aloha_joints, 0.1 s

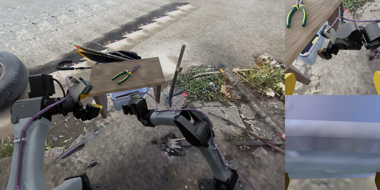R joints 48 135 88 16 24 16, 460 95 55, 83 30 -47, 33 -94 -3, 92. L joints 11 67 81 -66 47 43, 273 237 335, 54 -65 -54, -76 -65 1, 84. Camera -99 51 817, 63 -2 -77, -4 -100 0
[0.185, 1.171, 1.416, -1.156, 0.822, 0.746, 0.90, 0.833, 2.349, 1.536, 0.271, 0.421, 0.272, 0.99]

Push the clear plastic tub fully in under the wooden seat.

[0.185, 1.171, 1.416, -1.156, 0.822, 0.746, 0.91, 0.811, 2.389, 1.578, 0.231, 0.374, 0.236, 1.00]
